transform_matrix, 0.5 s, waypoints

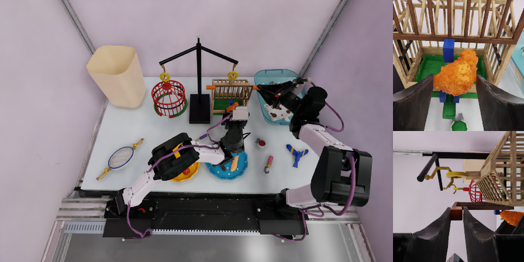R 404 -220 293, 78 62 2, 3 0 -100, 14. L 382 -121 180, 99 0 15, 0 -100 2, 51. Camera -123 9 849, 51 3 -86, 1 -100 -3
right matrix: 0.620 0.028 0.784 0.404 -0.785 0.002 0.620 -0.220 0.016 -1.000 0.023 0.293; gripper: 0.014
left matrix: -0.147 -0.004 0.989 0.382 0.018 -1.000 -0.001 -0.121 0.989 0.018 0.147 0.180; gripper: 0.051

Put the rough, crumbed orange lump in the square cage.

right matrix: 0.623 0.023 0.782 0.404 -0.782 0.003 0.623 -0.219 0.012 -1.000 0.019 0.292; gripper: 0.000
left matrix: -0.130 -0.005 0.991 0.428 0.002 -1.000 -0.005 -0.122 0.991 0.001 0.130 0.164; gripper: 0.010
